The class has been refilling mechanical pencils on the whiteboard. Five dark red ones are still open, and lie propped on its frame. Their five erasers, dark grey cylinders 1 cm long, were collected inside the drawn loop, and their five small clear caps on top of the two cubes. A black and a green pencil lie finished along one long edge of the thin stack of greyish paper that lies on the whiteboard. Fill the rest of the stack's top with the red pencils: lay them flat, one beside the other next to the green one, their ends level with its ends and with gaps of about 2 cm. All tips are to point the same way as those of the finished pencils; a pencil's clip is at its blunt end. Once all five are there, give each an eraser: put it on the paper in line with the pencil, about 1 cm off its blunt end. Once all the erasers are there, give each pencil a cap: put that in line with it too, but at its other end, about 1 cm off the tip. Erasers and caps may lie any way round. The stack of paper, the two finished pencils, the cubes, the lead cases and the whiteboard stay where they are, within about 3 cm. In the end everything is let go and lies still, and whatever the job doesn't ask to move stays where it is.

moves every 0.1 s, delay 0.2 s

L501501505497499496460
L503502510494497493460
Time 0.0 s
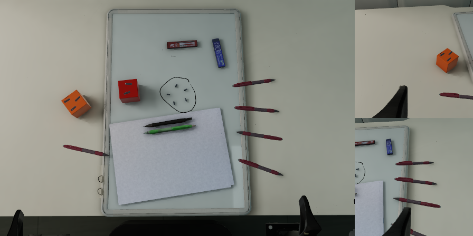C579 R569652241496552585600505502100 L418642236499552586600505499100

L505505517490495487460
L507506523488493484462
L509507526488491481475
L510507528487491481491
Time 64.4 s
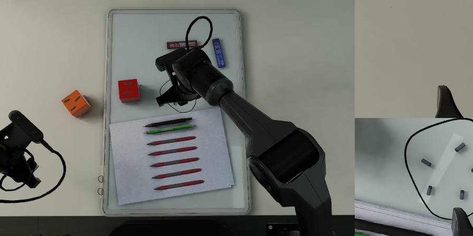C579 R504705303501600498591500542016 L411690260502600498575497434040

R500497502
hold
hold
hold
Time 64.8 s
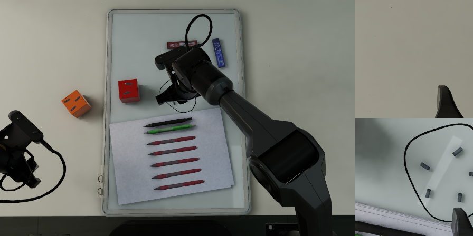C579 R504705304501600499591500542016 L411690260502600498575497434040

hold
R501509500
R501520499
R502526498
R503530497
R503527497
R503523498
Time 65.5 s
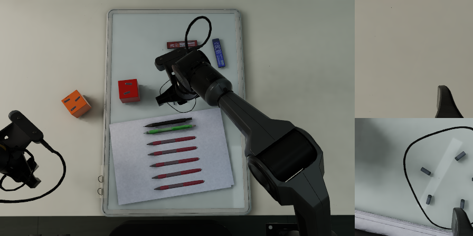C579 R504708304500600500591500542016 L411690260502600498575497434040

R503517498
R503514498
R503511498
R503510497
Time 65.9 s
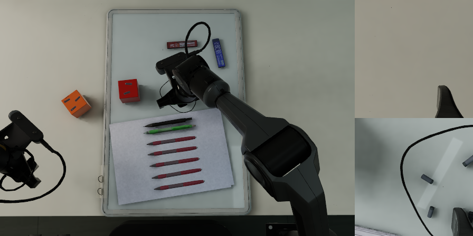C579 R504713304500600500591500543016 L411690260502600498575497434040

R503507497498501500483
R503506497498501500483
R502499497
R501492496
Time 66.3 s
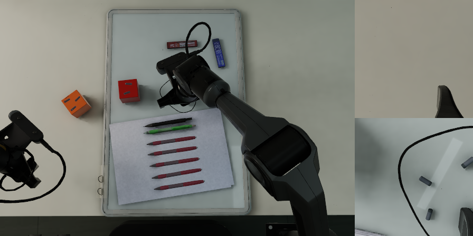C579 R504714305500600500591500542003 L411690260502600498575497434040

R502487494498494499500
R502481493499487500500
R503479489500480500498
R504482485500476500498
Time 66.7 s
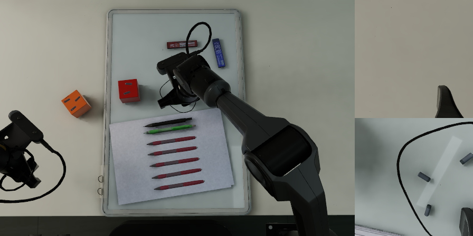C579 R505713304501600499590499544002 L411690260502600498575497434040

R507488479499474500498
R507493476498473499498
R506494475499473500498
R504495476499473500498
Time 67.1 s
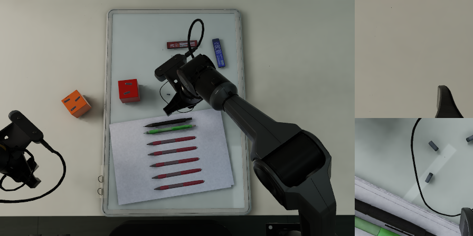C579 R507707301501600500576499565002 L411690260502600498575497434040

R503495477500473501498
R504496477500473501498
R504497477500473501498
R504498477500473501498
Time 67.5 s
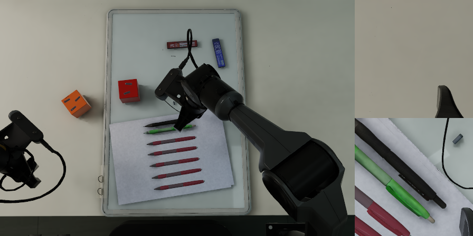C579 R510705294502600499554500584002 L411690260502600498575497434040

R504499477500474501498
R504499476500474501498
R504500476500473501498
R504501476500473501498
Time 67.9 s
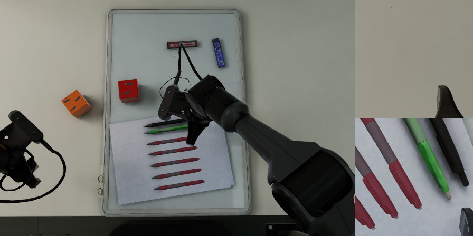C579 R512704288503600499532500595002 L411690260502600498575497434040

R504505478500473501498
R504508479500474501498
R501512486500481501498
R500514491500488502498
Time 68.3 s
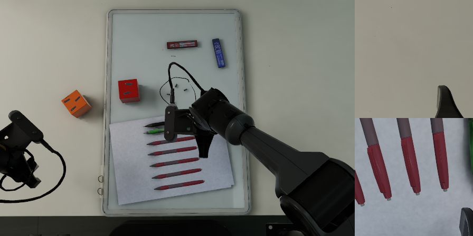C579 R515704281502600500500500600002 L411690260502600498575497434040

R498511495500494502498
R499512495499496501498
R500513494
R501515493
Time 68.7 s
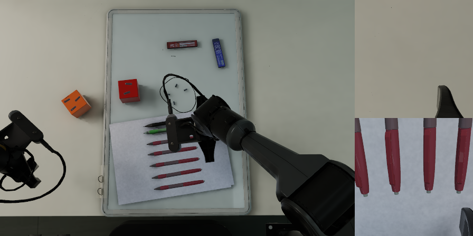C579 R515707280501600501486499599002 L411690260502600498575497434040

R501515494
R502515494
R502513495
R502510494
